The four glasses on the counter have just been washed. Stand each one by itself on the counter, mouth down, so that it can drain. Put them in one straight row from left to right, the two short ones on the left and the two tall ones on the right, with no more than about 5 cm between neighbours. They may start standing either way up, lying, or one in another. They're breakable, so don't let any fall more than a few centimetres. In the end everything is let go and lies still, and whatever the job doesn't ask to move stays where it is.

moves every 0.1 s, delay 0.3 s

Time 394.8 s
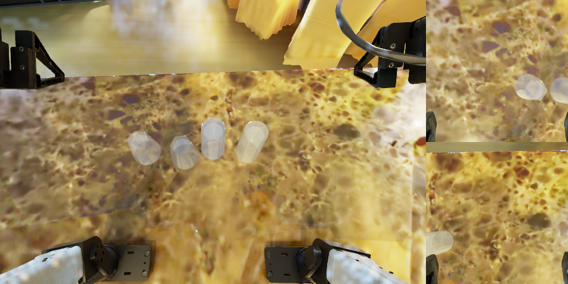C567 R568560301500584555600498503096 L431563302500589545600500500098

R504506491494503501500
R504507491494503501500
R504507491494503500500
R503506492495503500500
R503506492495503500500
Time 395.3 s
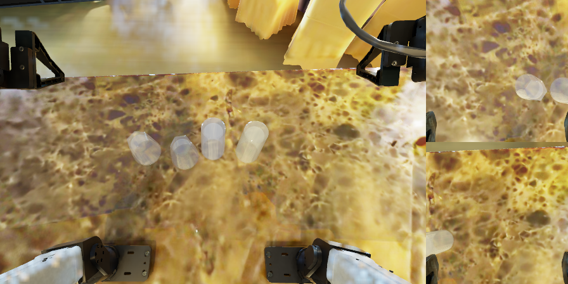C567 R569560301501584554600498501096 L431563302500589545600500500098

R503506492495503501500
R503506492495503501500
R502506492495503500500
R503506492495503500500
R503506492495503500500
R503506492495503501500
R502506492495503501500
R502506492495502501500
R503506492495503500500
R503506492495503500500
R503506492495503500500
R502506492495502500500
R502506492495502501500
R502506493495502501500
R502505493496502501500
R502505494496502500500
R502505494496502500500
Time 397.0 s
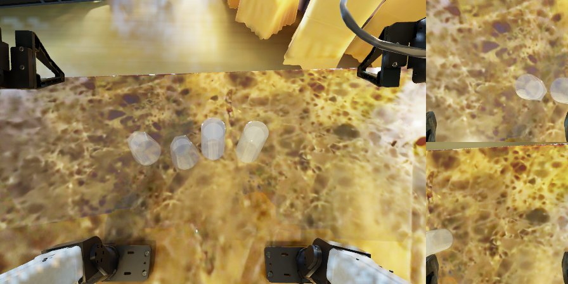C567 R569560301501585553600498501096 L431563302500589545600500500098

R502505494496502500500 L501501499500501500500
R502505494496502500500 L503503499500503500500
R502505494496502501500 L509507498500508501500
R502504494496502501500 L514510497500512501500
R501504494496502501500 L522513496502519501500
R502504495496502500500 L528513496504523500500
R502504495497502500500 L531514497506527500500
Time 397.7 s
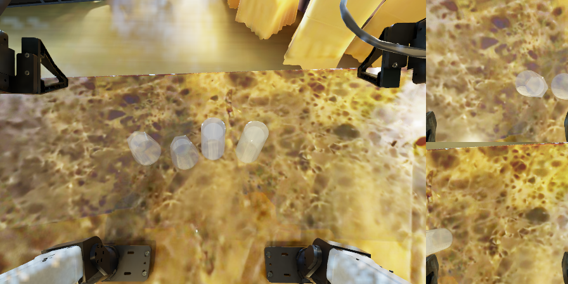C567 R569560300501585553600498500096 L431565301501590543600500498098

R502504495497502500500 L532514498507528500500
R502504495497502501500 L532515499507529500494
R501504495497502501500 L533515500507529499494
R502504495497502500500 L533515500508530499495
R502504495497502500500 L533515500508530498500
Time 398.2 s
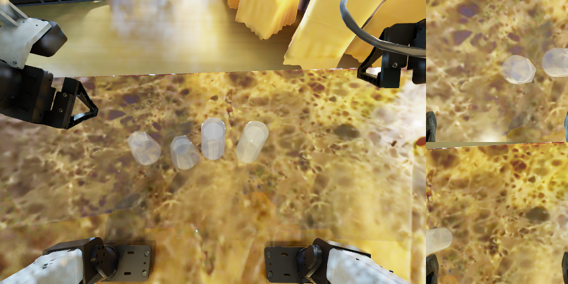C567 R569560300501585552600498500096 L442576297513592537595499470097

R502504495497502500500 L533515499508530498500
R501504495497501500500 L533514499508530497500
R501504495497501500500 L533514499508529496500
R501504495497501500500 L533514499508529496500
R502504495497501500500 L534515498508529495494
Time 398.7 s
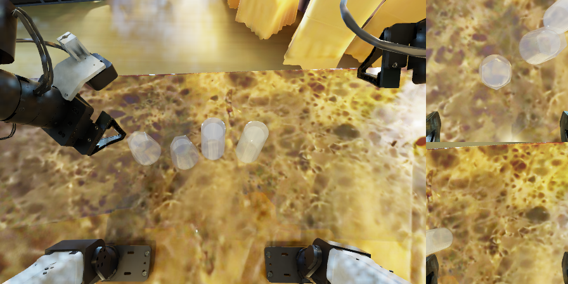C567 R569560300501585552600499500096 L452585294525592531581498441091

R502504495497501500500 L535516498507529495494
R501504495497501501500 L532517500506525495500
R501504495497501500500 L528516502505521495500
R501504495497501500500 L523514503505516495500
R502504495497501500500 L518507504504511495500
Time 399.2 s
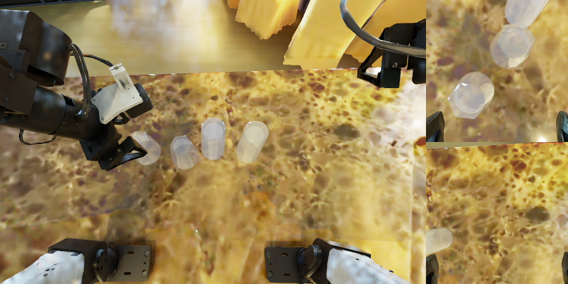C567 R569560300501585552600498500096 L465595291538590521553498415086

R501504495497501501500 L516505504504508496500
R501504495497501501500 L514504504503506496500
R501504496497501500500 L513506503502505497500
R502504496497501500500 L512505502502504497500
R502504496497501500500 L512505502502504497500
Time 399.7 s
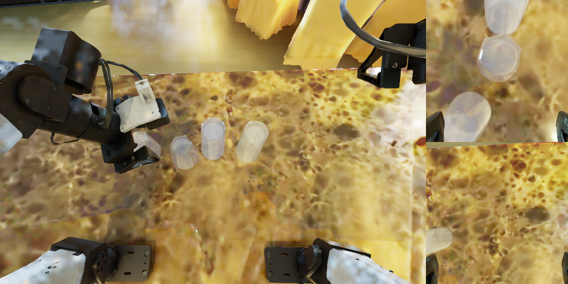C567 R569560300501585552600498500096 L471601291543589517538499408086

R501503496497501500500 L511503502502503497500
R501503496497501500500 L510503502501502497500
R501503496497501500500 L510503503501501497500
R501503496 L509502502501501497500
R501503496 L507500501501501497500
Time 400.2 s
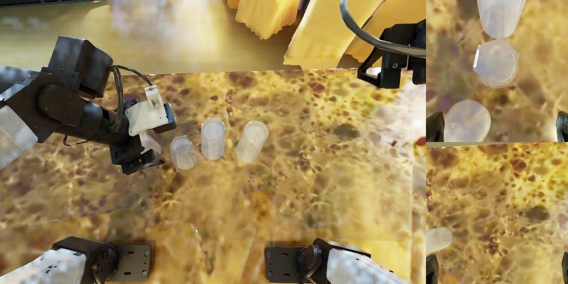C567 R569560300501585552600498500096 L473604291544589516535500406086

R501503497 L506498501501500497500
R501502498 L506498501500500497500
R501502498 L506498501
R501502498 L506498500
R501502498 L506498500
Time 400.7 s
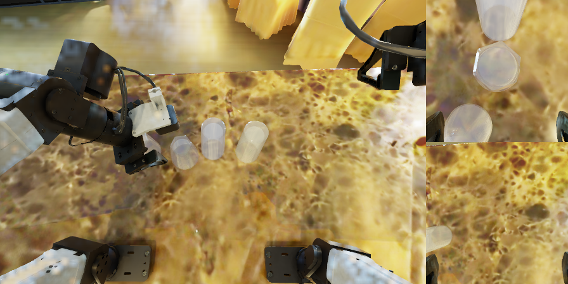C567 R569561299502586551600498500096 L474606292544588516534501406086

R501502498 L506497500500500497500
R501501498 L506497500
L506497500500500497500
L506497500500500497500
L506497500
L505498500
L504498500
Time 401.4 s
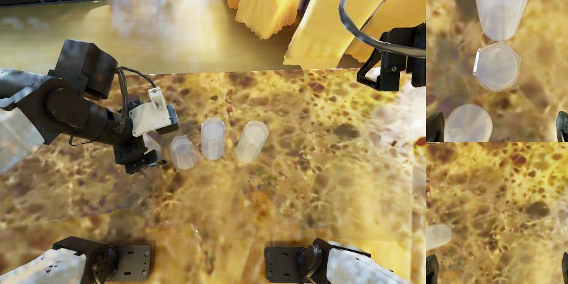C567 R569561299502587550600498500096 L474606292544588516534500406086

L502499500
hold
hold
hold
L502502500
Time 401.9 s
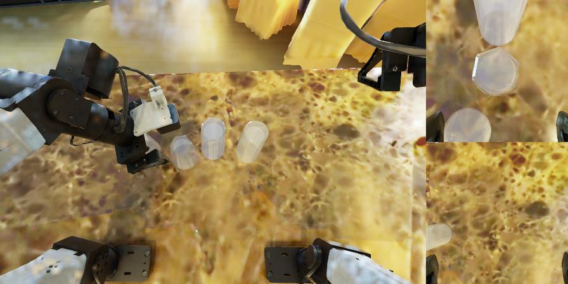C567 R570561299502587550600498499096 L475605292546587516534500406086

L504505501
L508514503
L512521506
L514528508
L514527510
L512522512503499500500
L508514512504498501500
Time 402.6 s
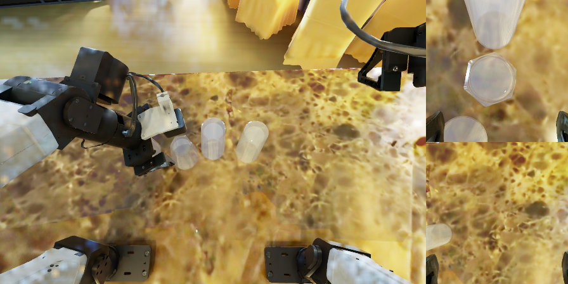C567 R570561299502587550600498499096 L478610291547587514533498406086

L506511512504498501500
L504511510503498501500
L503512508502498502500
L502512507502498502500
L502510507502498502500
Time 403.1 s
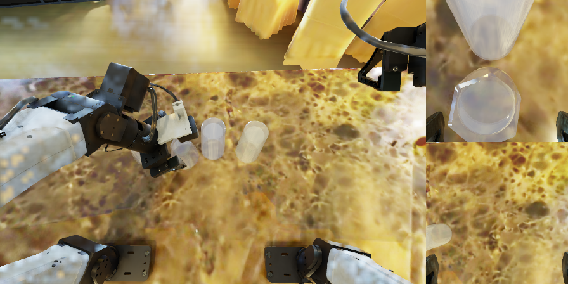C567 R570561299502587550600498499096 L483618293548587514532497405086

L501508507502498503500
L500509507502498503500
L500509506502499503500
L498508505502499503500
L498505504501499503500
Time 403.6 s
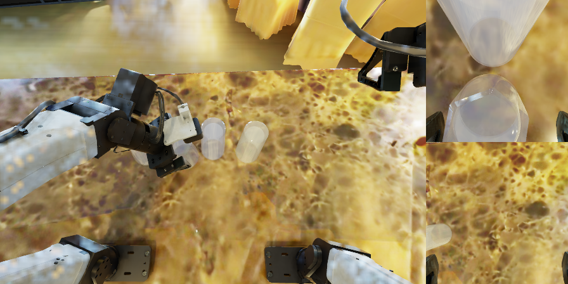C567 R570561299502587550600498499096 L485621294548586514533497406086

L497503504501499503500
L497503504501499503500
L496502504501499503500
L496502504502499503500
L496502504502499503500
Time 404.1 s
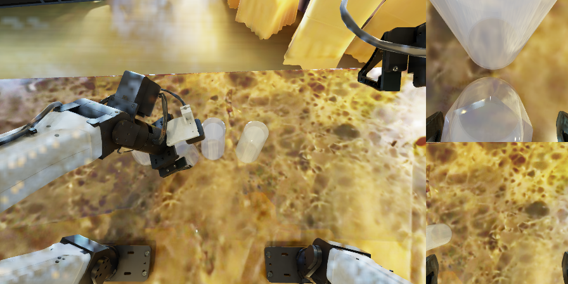C567 R570561299502587550600498499096 L486623294548586515533498406086

L496502504502499503500
L496502504501499503500
L496502503501499502500
L497502503
L498502503
L498502502
L498502502
L497502502
L497502502
L498502502
L498502501
L498502502
L497502502
L497502502
L498502502
L498502501
L498502501
L497502502
L497502502501499502494
L498502502501499502494
L498502502501499502488
L497502502501499502488
L497501502500499502488
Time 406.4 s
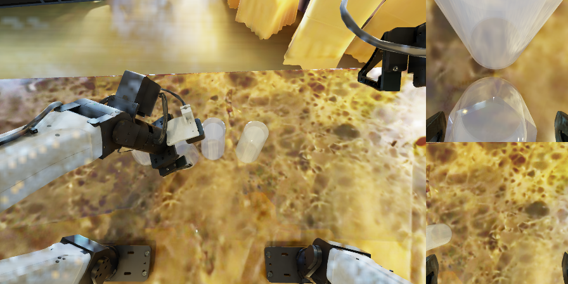C567 R570561299502587550600498499096 L486623295548587515533499406082

L497501501500499502488
L498501501500499502488
L498501500500499502488
L498501501500499502488
L498501501500500502494
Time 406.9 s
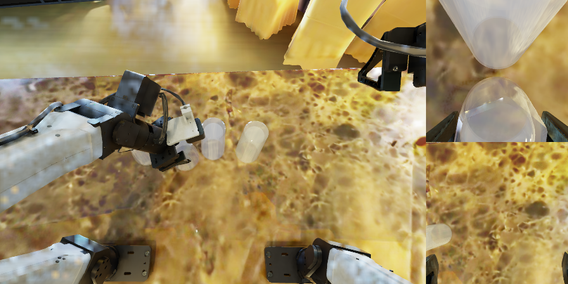C567 R570561299502587550600498499096 L486623295547587516533499406061

L497501500500500502494
L497501501500500501494
L497500502500500501504
L496499504
L496498505501500501500
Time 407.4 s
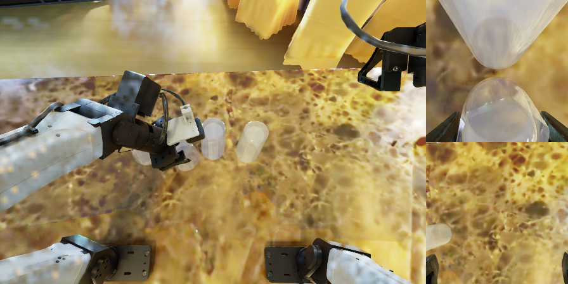C567 R570561299502587550600498499096 L486623295547587516533499406059

L494498507
L493498510
L493498510
L494499510
L494500509
L495501509500501502500
L495501508
L496501505
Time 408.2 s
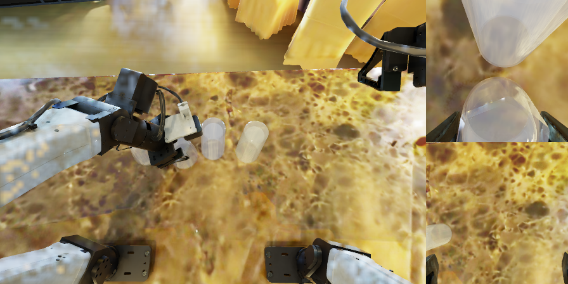C567 R570561299502587550600498499096 L484623297547586517534499406059

L495501503
L495501503
L495501503
L495501503
L495501503
L495501503
L496501502
L496501502
